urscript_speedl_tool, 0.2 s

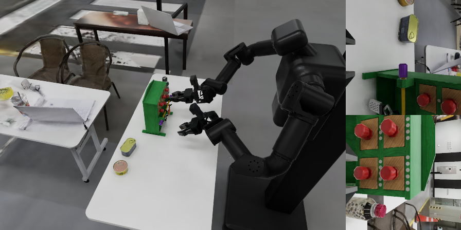R 6 868 1075, -94 26 21, 22 0 98, 35. L 49 915 843, -81 56 19, 23 1 97, 37. Camera 1042, 0 69 73, 100 0 0

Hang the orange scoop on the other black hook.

speedl(in_tool([0.000, 0.000, 0.000, 0.00, 0.00, 0.00]), a=5) # right
rq_move(171) # right
speedl(in_tool([-0.002, -0.042, -0.010, -0.01, 0.00, 0.00]), a=5) # left
rq_move(165) # left
